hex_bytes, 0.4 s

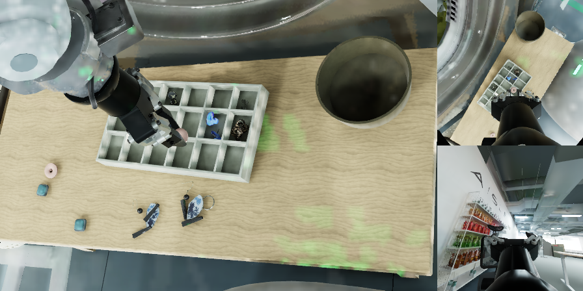R 663 8 -283, 89 -44 12, 8 -11 -99, 98. L -356 651 286, 0 100 -1, 39 -1 -92, 21. Camera 933, -39 85 34, 91 42 0

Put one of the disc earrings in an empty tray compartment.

80080080080080080000074564A8607FF801833D93
